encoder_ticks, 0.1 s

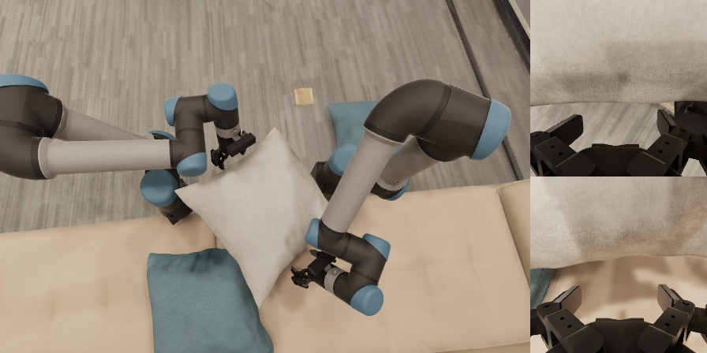R joints -113 -89 132 -124 -125 123, -302 -117 541, 41 41 -81, 48 -85 -19, 85. L joints -211 -120 135 -102 -106 59, 67 69 619, -28 5 -96, -49 85 19, 85. Camera -294 10 1534, 30 -5 -95, -15 -99 0
758,1033,3544,635,629,3451,85,-349,682,3584,886,840,2722,85

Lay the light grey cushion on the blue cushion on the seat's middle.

784,1053,3525,658,614,3459,85,-427,630,3596,899,849,2624,85
